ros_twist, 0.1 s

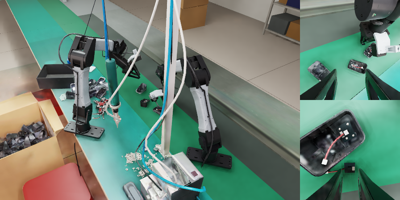R 311 -43 26, 0 1 -100, 83 56 1, 27. L 361 142 164, 10 -76 -65, -92 -31 22, 48. Camera -738 -247 882, 76 22 -61, 28 -96 0

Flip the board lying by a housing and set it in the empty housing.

right_twist: {linear: {x: 0.002, y: 0.000, z: -0.011}, angular: {x: 0.00, y: 0.00, z: 0.00}}
right_gripper: {position: 0.026}
left_twist: {linear: {x: 0.006, y: 0.003, z: -0.021}, angular: {x: 0.06, y: 0.06, z: 0.03}}
left_gripper: {position: 0.048}
